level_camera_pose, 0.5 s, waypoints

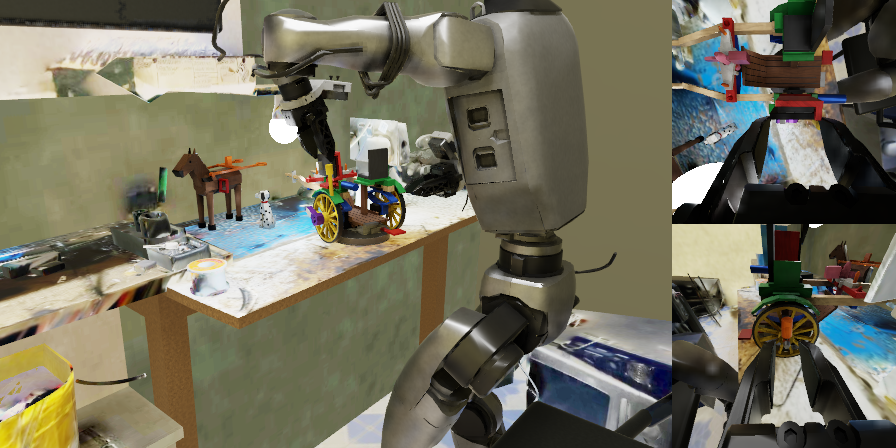R 141 233 988, -84 14 -53, -53 2 85, 21. L -24 149 895, 34 92 18, 53 -3 -85, 45. Camera 302, 0 29 96, 100 0 0
R535558497416514447447502585021 L494537474534592518553497415045

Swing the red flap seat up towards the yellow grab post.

L493538473534592517554496416044
